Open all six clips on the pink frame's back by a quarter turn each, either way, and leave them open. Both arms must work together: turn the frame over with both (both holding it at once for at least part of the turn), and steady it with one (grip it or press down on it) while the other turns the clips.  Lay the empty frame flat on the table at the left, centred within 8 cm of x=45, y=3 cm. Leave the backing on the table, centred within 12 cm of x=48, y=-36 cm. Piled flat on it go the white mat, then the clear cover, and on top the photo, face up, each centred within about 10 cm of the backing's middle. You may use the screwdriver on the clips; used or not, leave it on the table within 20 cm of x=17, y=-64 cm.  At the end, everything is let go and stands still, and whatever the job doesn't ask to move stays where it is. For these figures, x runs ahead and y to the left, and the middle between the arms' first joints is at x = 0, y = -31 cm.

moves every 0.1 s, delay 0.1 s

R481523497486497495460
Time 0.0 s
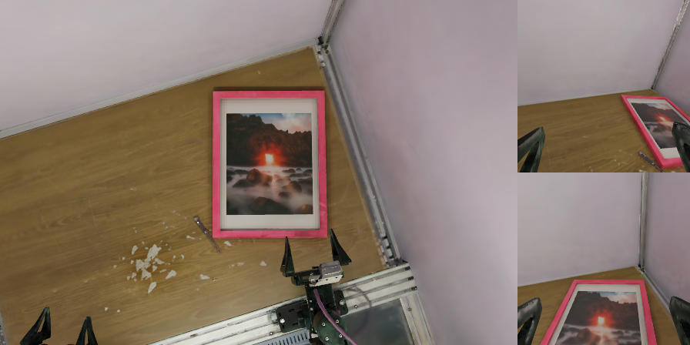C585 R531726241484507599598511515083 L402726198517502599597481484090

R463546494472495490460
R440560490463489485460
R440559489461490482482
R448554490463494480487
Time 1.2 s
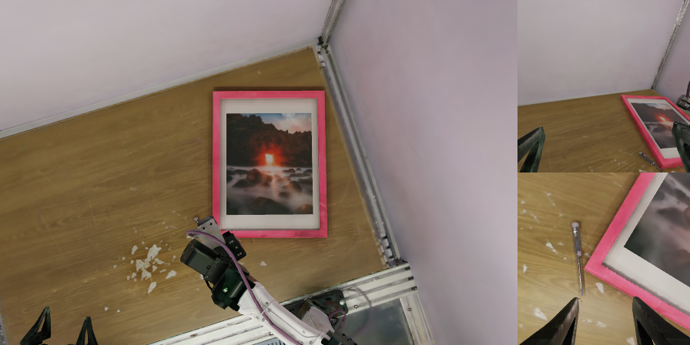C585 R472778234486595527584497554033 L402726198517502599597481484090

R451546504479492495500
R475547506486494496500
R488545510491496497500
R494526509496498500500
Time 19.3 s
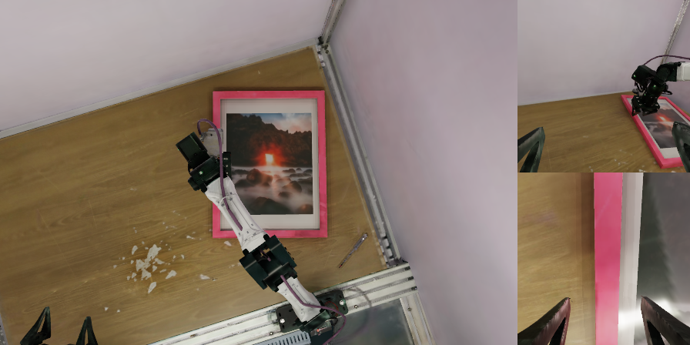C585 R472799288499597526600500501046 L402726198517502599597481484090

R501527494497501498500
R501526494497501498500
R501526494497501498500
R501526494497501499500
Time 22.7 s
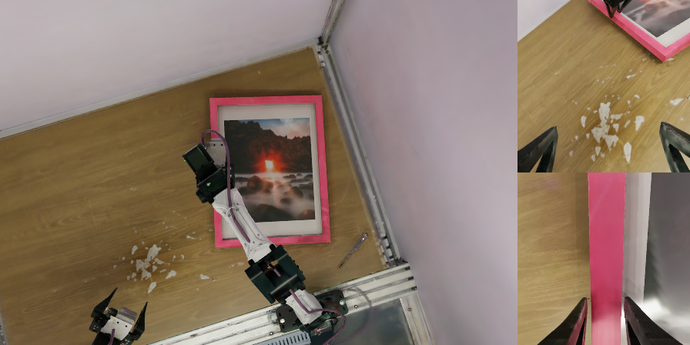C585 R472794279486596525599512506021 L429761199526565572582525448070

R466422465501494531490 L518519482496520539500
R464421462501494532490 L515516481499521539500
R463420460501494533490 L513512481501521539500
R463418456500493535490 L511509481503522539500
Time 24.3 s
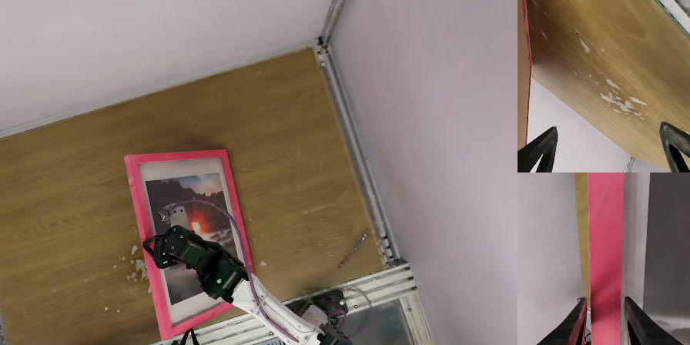C585 R436743230418556508557581514021 L456778169495568573435553446070

R448464466495493521490 L515485478519528530500
R460469479497494517490 L509485487515520522500
R472470490497497515490 L503484497511511515500
R481467496498498515490 L497483505508505509500
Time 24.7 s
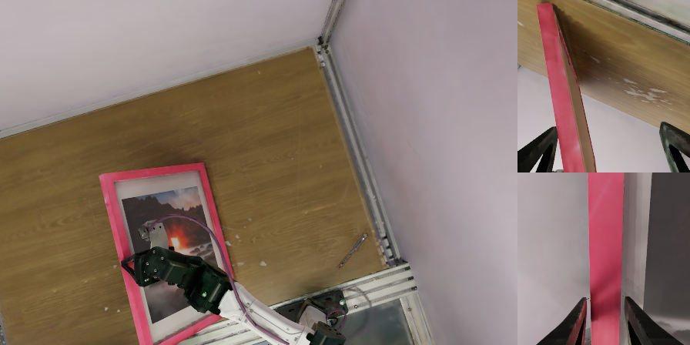C585 R427743223415552503552584514021 L461778162500560580414542469070

R485464497498498515490 L496483507507502506500
R486465496498497515490 L496485506506502505500
R486465496498497514490 L496486506506501505500
R486465495498497514490 L496486506506501504500
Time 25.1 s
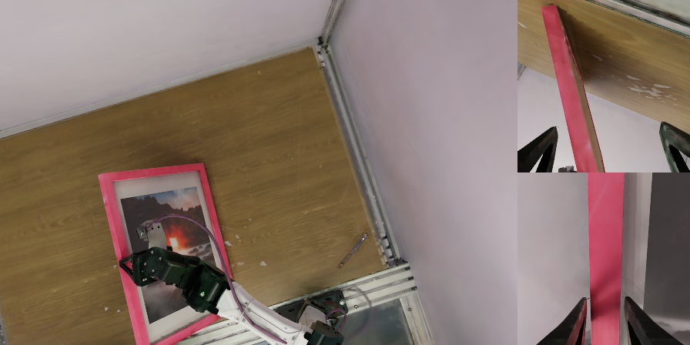C585 R427742223414551503551585514021 L461778162500559581414541470070

R486466495498497514490 L496487506506501504500
R486466496498497514490 L497487505505501504500
R486466495498497514490 L497487505505501504500
R487466495498497514490 L497487505505501504500
R486466495498497514490 L497487505505501504500
R487466496498497514490 L497487505505501504500
R487466496498497514490 L497487505505501504500
R486466495498497514490 L497489505505501504500
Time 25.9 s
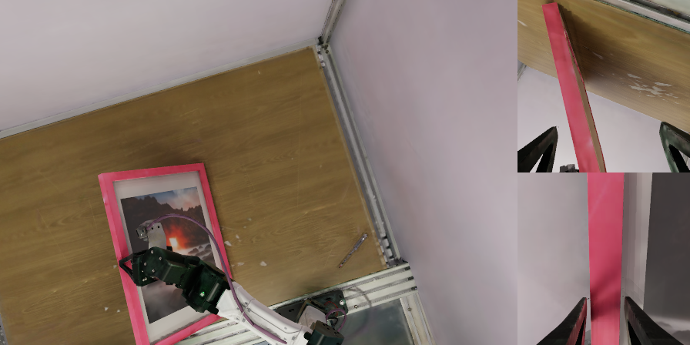C585 R427742223414551503551585513021 L461776162500557582413541471070

R486466495498497514490 L496493504504501504500
R487466495498497514490 L496496503502501503500
R487466495498497514490 L497498502
R487466495498497514490 L498499501
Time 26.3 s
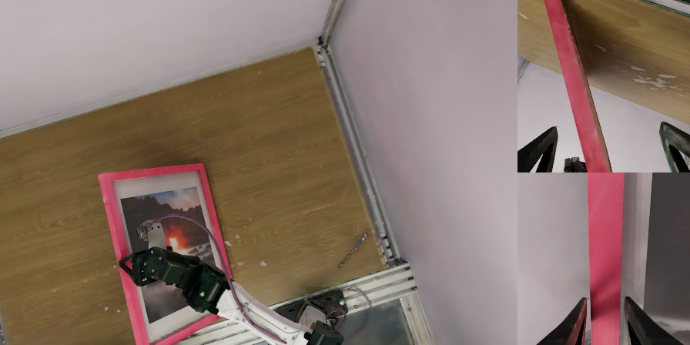C585 R427742223414551503551585513021 L460775163500555583412540473070

R487466495498497514490 L498499501
R487466495498497514490 L498499501
R487467495499497513490 L498499501
R489470495500496512490 L498499501
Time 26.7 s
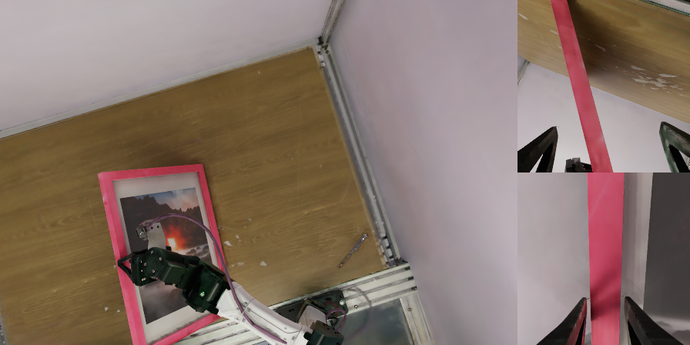C585 R426740224413548504549587511021 L460775163500555583412540473070

R491474494501495510490 L498499501
R493477495502495509490 L498499501
R494479495502496508490
R494479496502496508490
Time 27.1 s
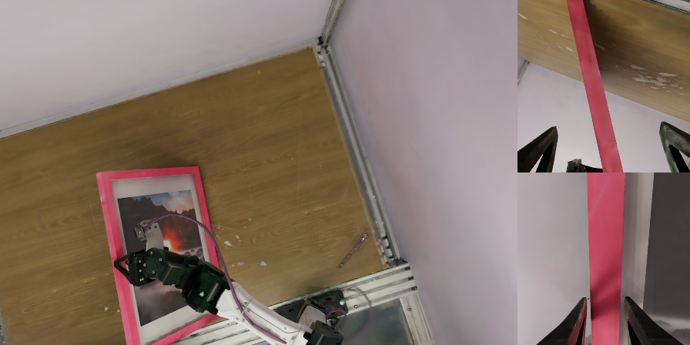C585 R425739223411546503546588510021 L460775163499555583412539474070

R494479496502496507490
R494480496503496507490
R495480496503496507490
R495480496503496507490
R495480496503496507490
R495480496503496507490 L504508519502505493500
R495480496503496507490 L509517538503511486500
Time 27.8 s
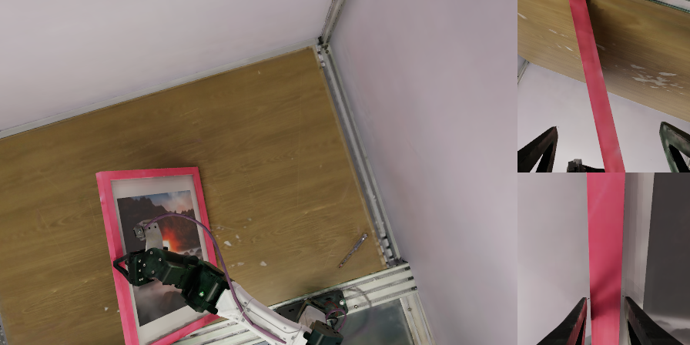C585 R425739223411546503546588510021 L460775164500555584412539474070

R495480496503496507490 L502518549503508486500
R495481496503496507490 L504510548503505488500
R496483498503497506490 L517500529503505490500
R497487500504499504490 L519501513502505494500
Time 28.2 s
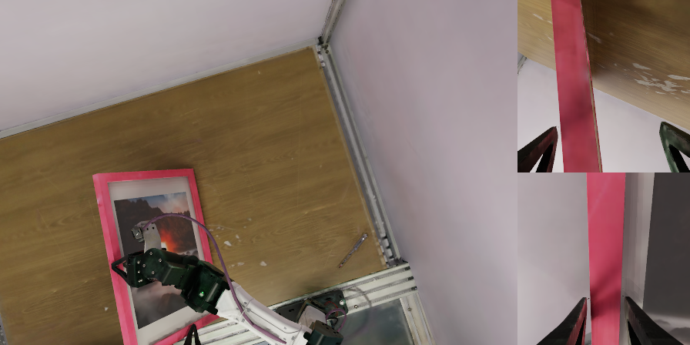C585 R424736221410543499542590510021 L454779180504553585415546476070

R499490502504500503490 L518502501501506496500
R499492503504501503490 L514502498500504496500
R499492504504501502490 L510504497500503497500
R499492504504501502490 L508504497499502497500
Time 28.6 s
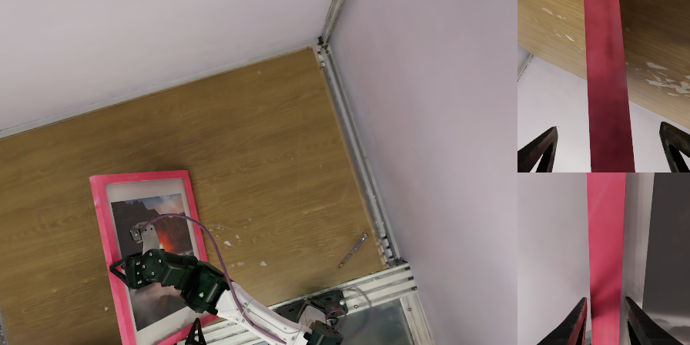C585 R423736221409542498542590510021 L456779181507552585414547478070

R499492504504501502490 L507505497499502497500
R500493504504501502490 L507505497499502497500
R500493504505501502490 L507505497499502497500
R500493504504501502490 L507505497499502497500
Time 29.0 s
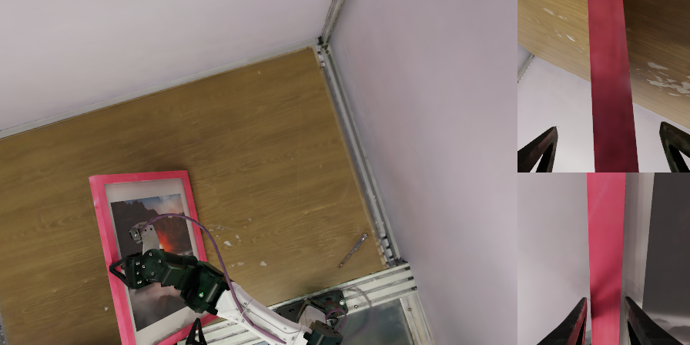C585 R423736221409542498542590510021 L456779181507551585414547479070

R500493504504501502490 L506505497499502497500
R500493504504501502490 L506505497499502497500
R500493504504501502490 L506505497499501497500
R500493504504501502490 L506505497499501497500
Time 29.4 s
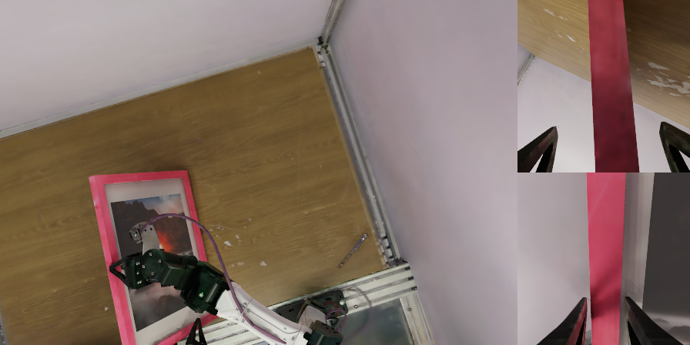C585 R423736221409542498542590510021 L456779181507551585414547479070

R500493504504501502490 L506505497499501497500
R500494504504501502490 L506505497499501497500
R500494504504501502490 L506505497499501497500
R500494504504501502490 L506505497499501497500
R500494504504501502490 L506505497499501497500
R500494504504501502490 L505505497
R500494504504501502490 L503504498
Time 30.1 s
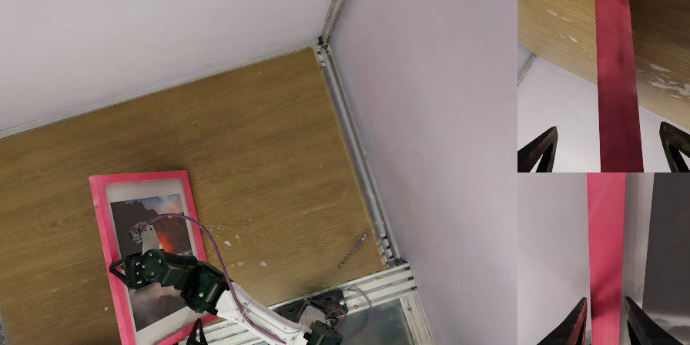C585 R423735221409542498542590510021 L457779180509551586415549480070

R500494504504501502490 L502504498
R500494504504501502490 L502504498
R500495503504501502490 L502504498
R500495503503501501490 L502504498
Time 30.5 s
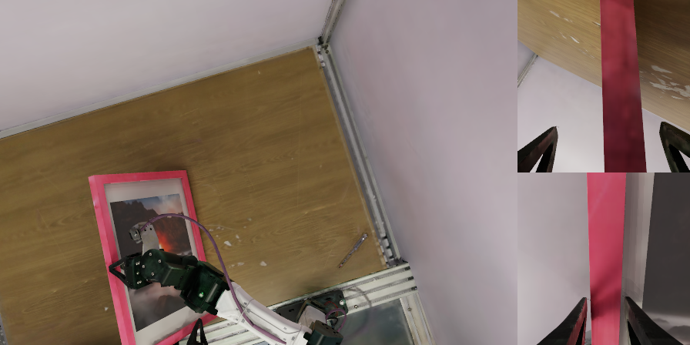C585 R423735221409542498541591510021 L457779180509551586415549480070

R500496503503501501490 L501504498
R501497502 L501504498
R501497502 L501504498
R501497502 L501504499
R501497502 L501504499
R501497502 L501503499499500500460
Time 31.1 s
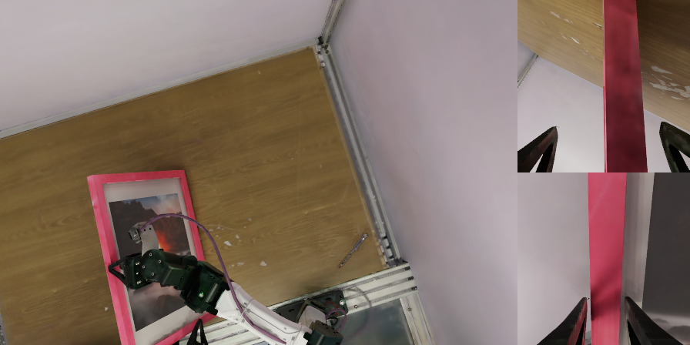C585 R423735221409541498541591511021 L458779180509551586415549480070

R501497502 L501503499499500500460
R501497501 L501503499499500500460
R501497502 L501503499499500500469
R501497502 L502501499499500499475
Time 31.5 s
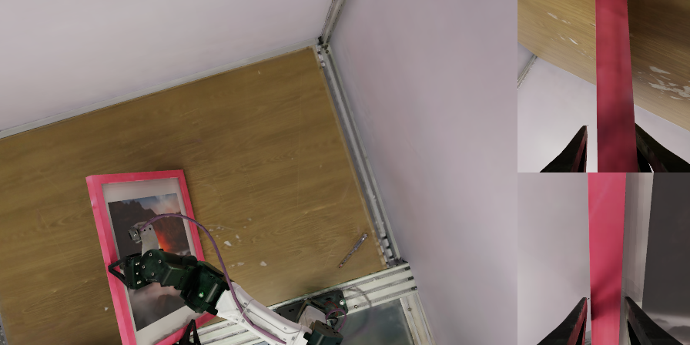C585 R423735221409541498541591511021 L457780180508551585414548480020

R501497502 L503500499499501498481
R501497502 L503500499499500498481
R501497502 L503500499499500498481
R501497502 L503500499
R501497502 L503500499
R503483500500499507490 L493495496497499507490
R504469499498498514490 L483490494495498516490
R508462499496497519490 L479484493493498521490
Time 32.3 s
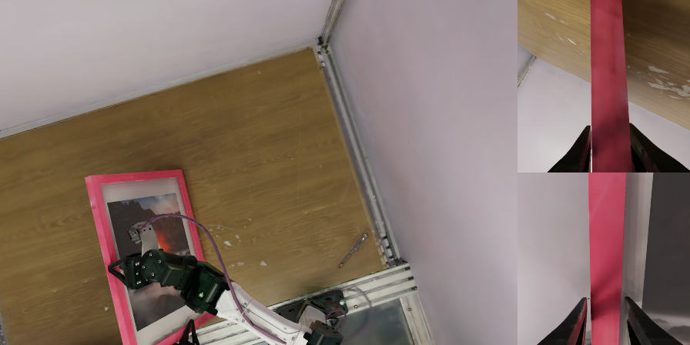C585 R423733221408539498539591512021 L456779180506552585413544479020

R513459498495496522490 L480481492493498523490
R518466500494496523490 L483484492492499524490
R519474502493496523490 L485488492491499523490
R522483504492496522490 L488493492490499523490
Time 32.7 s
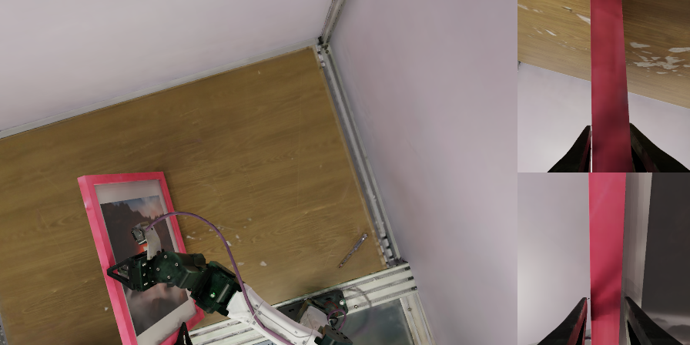C585 R427723221402521494521597510021 L452773179493555583407526475020

R524488505492496522490 L490496493490499523490
R529494506492496522490 L494499495490499524490
R533497507492496522490 L495501497491499525490
R539504509492496522490 L498503499491500526490
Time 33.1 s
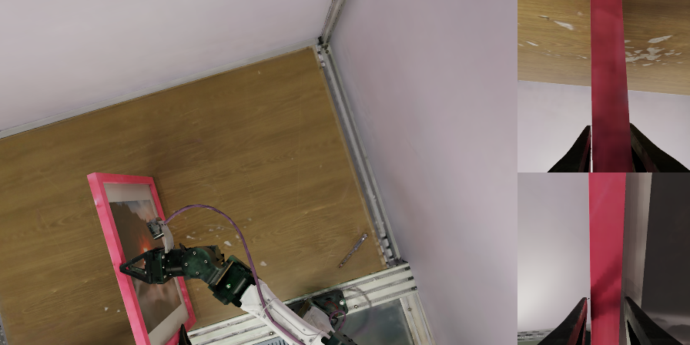C585 R436724224400501490501600502021 L452774178479559578405505470020

R542509510492497521490 L500504500491500526490
R545522514490499517490 L505506501491501525490
R546533518489501513490 L508507503492501524490
R533527515491501508490 L503503502494501519490
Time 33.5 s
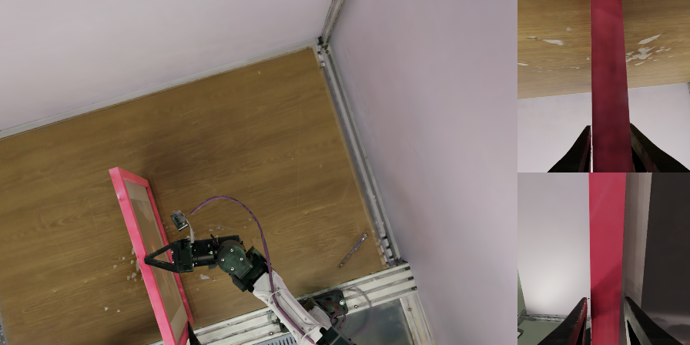C585 R449728228402484490484599496021 L457777179468559575405487470020

R518522511492501504490 L496499500495501515490
R505521507493501500490 L491499498496500510490
R502520505493501498490 L491499498496500508490
R501520505493501498490 L492499498496500508490
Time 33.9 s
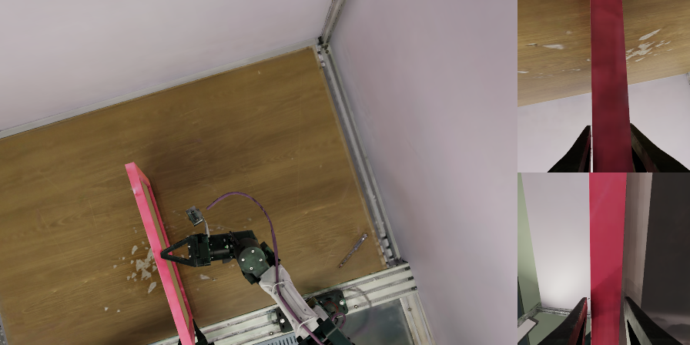C585 R451728229403480490481598495021 L457777180466558574406483470020

R501521505493501497490 L492499497496500507490
R501521506493501497490 L492499497496500507490
R501521506493501497490 L492499497496500507490
R501521506493501497490 L492499497496500507490
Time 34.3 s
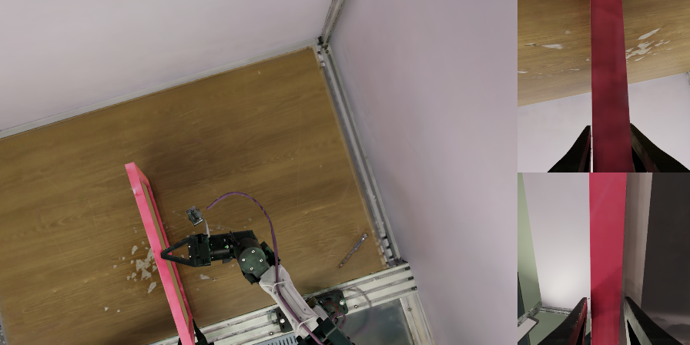C585 R451728229403480490480598495021 L457777180466558574406483470020

R501521506493501497490 L492499497496500507490
R501521506493501497490 L492499497496500507490
R501522506493501497490 L493499497496500507490
R501521505493501496490 L493499497496500506490
R500520505493501496490 L494499498496500506490
R500520505493502496490 L494499498496500506490
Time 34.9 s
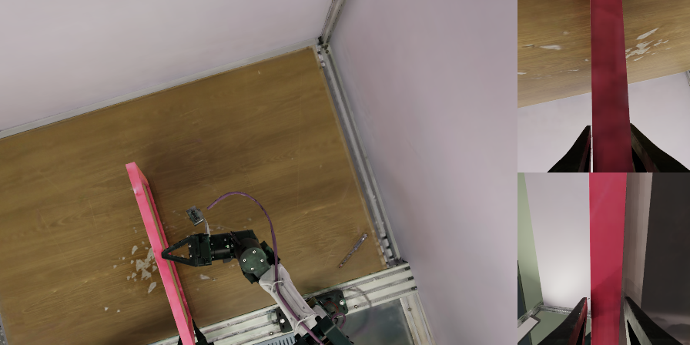C585 R451728229403479490479598495021 L457777180465557574406482470020

R500520505493502496490 L494499498496500506490
R500520505493502496490 L494499498496500506490
R500520505493501495490 L494499498496500505490
R500520505493501495490 L494499498496500505490
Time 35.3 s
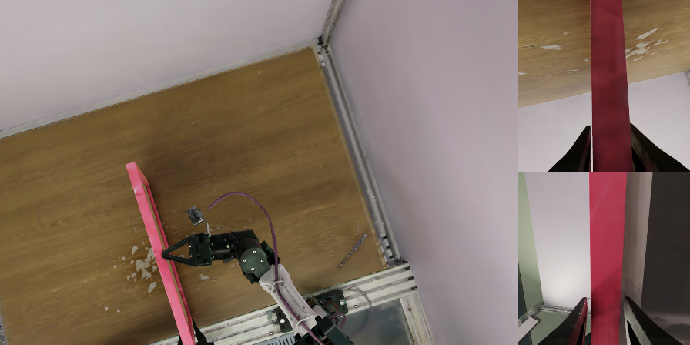C585 R452728229403479490479598495021 L457777180465558574406481470020

R499520505494501495490 L494499498497501505490
R499519505494501496490 L494499497497501505490
R499519505494501496490 L493499498497501505490
R499519505494501496490 L493499498497500505490
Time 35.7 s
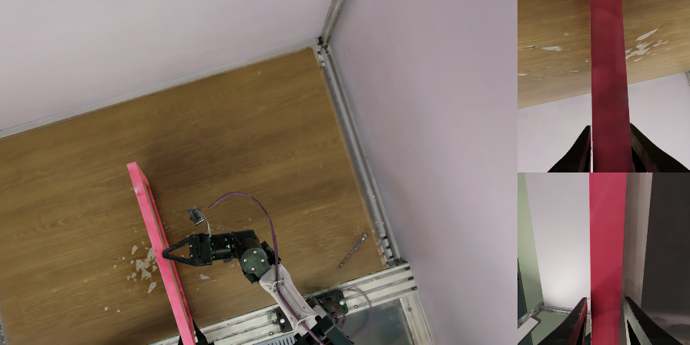C585 R452728229403479490479598494021 L457777180465558574406481471020

R498518504494501495490 L493499498497500505490
R498518504494501495490 L493499498497500505490
R498518504494501495490 L493499498497500505490
R498518504494501495490 L493499498497500505490
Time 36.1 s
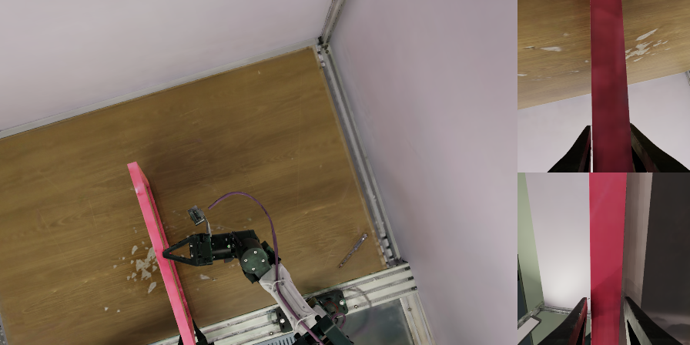C585 R452728229403478490479598494021 L457777180465558574406481471020

R498518504494501495535 L493499498497500505531
R498518504494501495535 L494499498498500505531
R498518505494501495532 L494499498498500505528
R495526504489499492500
R494528503487498491500 L502498502
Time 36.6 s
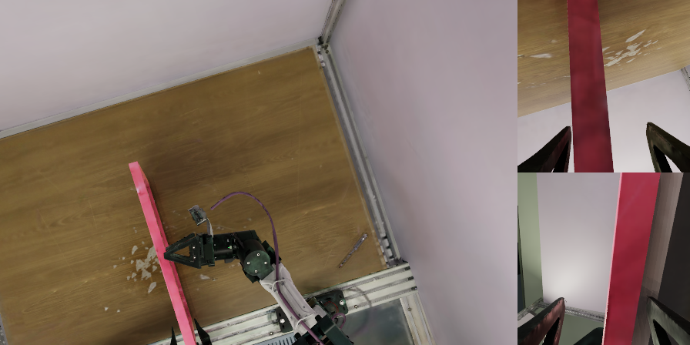C585 R453725229404474491474597502055 L454777178461559571408473471050

R494529503487498490500 L504498503502500497500
R494530503486498490500 L505498503502500497500
R493531503486497489500 L508497490502505496500
R493531503486497489500 L512495476503510496500
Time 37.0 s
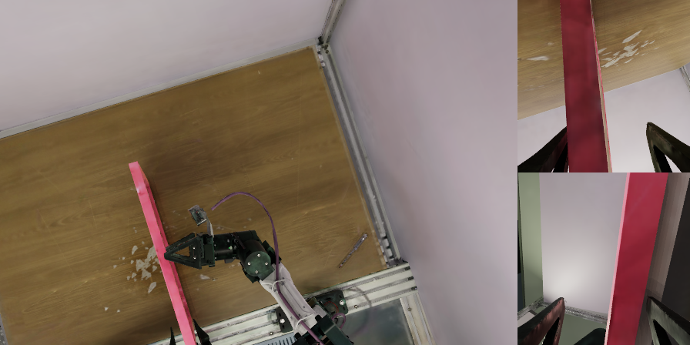C585 R453725229404473492473596503055 L454777178461559571408472472050

R501532498488498480500 L515494465503515496500
R509533494491498471500 L516494459503517496500
R525538498492499467500 L508494474502510495500
R537541499493498467500 L502494489502504494500
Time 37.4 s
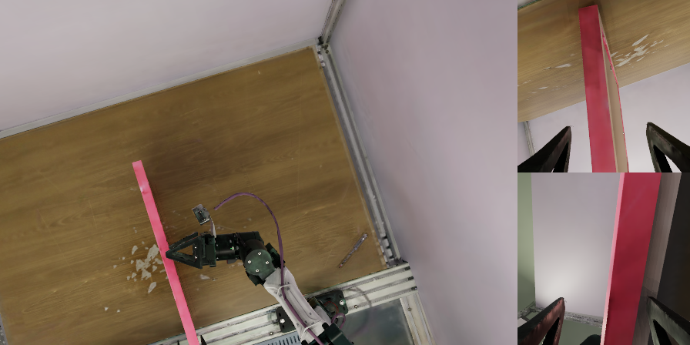C585 R458726230401486497486599508055 L460777165474559577405471490050

R545551505492498468500 L498494500502499494500
R551555506491498471500 L497494503503498494500
R556562504490499471500 L497495504503498494500
R559566500489499472500 L498495504503498494500
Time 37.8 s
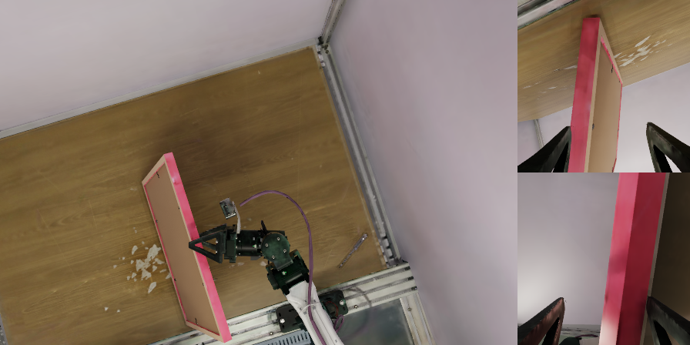C585 R473736239401509508510599513055 L460777165474559577405471490050

R556569496492497473500 L498496504503498494500
R557570492495496473500 L498496504503498494500
R555574491496494474500 L497502509499490490500
R552578490496493476500 L496509515496481486500
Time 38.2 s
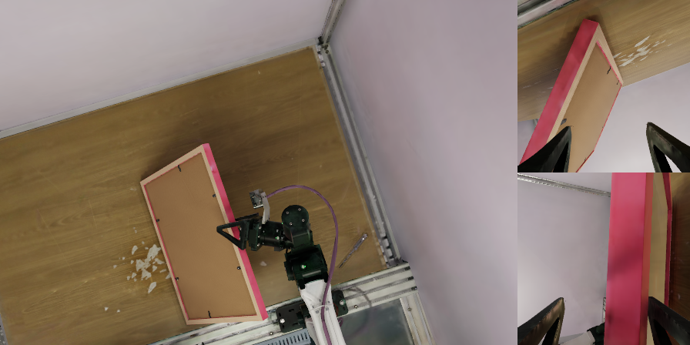C585 R489754246407533516536592516055 L459777166472560575405471488050

R545579488495493478500 L495513521494474483500
R535573484495492481500 L498515524494472480500
R523563481495492486500 L504516522494472479500
R517560479494493489500 L507518522495472479500
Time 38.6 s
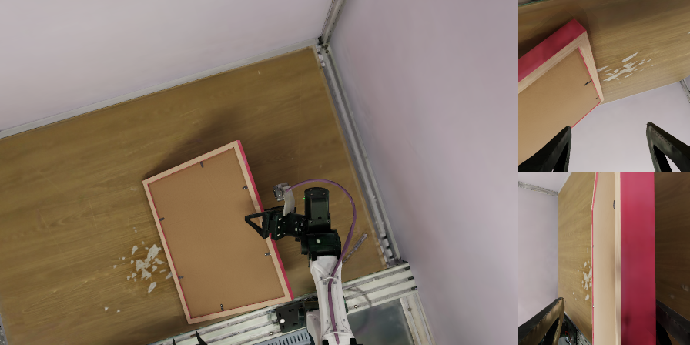C585 R501773249417553519556580521055 L455780172461567563408478467050

R512559477491495492500 L508519523496472479500
R508555478490496493500 L509519524496471479500
R503547479491497495500 L508518525497471479500
R500542480491498497500 L509517525498471478500
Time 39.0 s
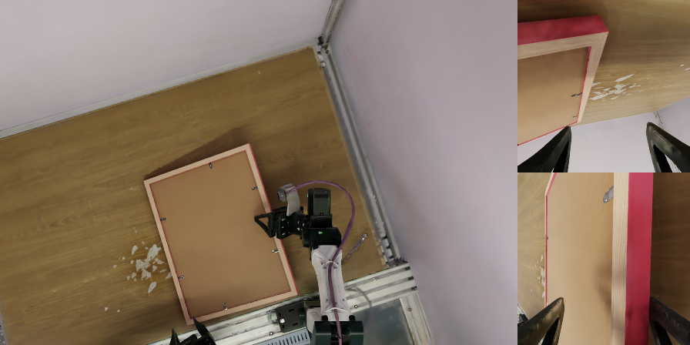C585 R508791249426565519567570524055 L454785178455577546418485444050

R499539476489498498500 L509517527498471479500
R497538472486498498500 L509516528499471479500
R500527473486498497500 L510515530500471479500
R506521473486499493500 L509515531500471479500
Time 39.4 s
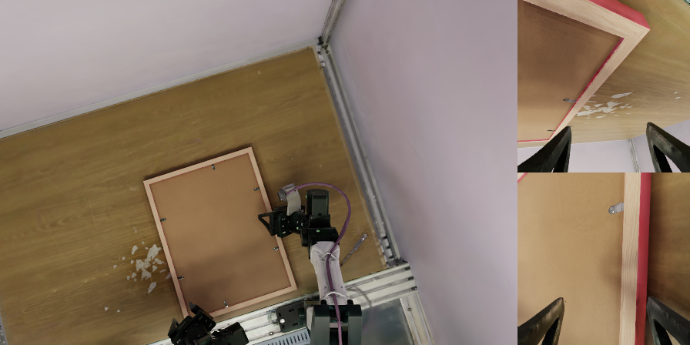C585 R510801250433570522574562528055 L452790187455585527438492422050

R510516473487499490500 L509514532501471479500
R512513474487500489500 L509513534501470479500
R513512465485496487500 L508513537502470479500
R515511456483493486500 L507512538502470479500
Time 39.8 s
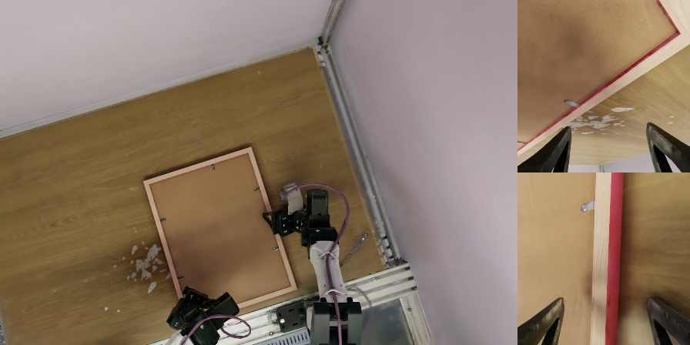C585 R514803252441577525580551531055 L450793194461591513458495409050

R520493458489479484500 L506511540503470479500
R524475463495467482500 L505509541503470479500
R517470462499457480500 L504508543504470480500
R509474456500452480500 L503508545504470480500
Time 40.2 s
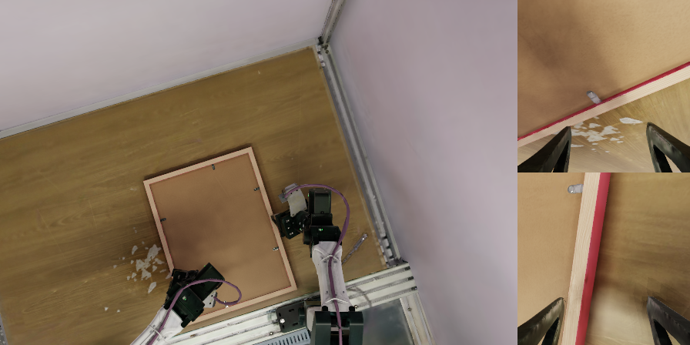C585 R522797253455586523580528553055 L447795203472596501484497401050

R497490441496449478500 L501507547505470480500
R490500434493448477500 L499506548505470480500
R489501437495448476500 L494504549506471481500
R492499443497449476500 L491503551507472482500
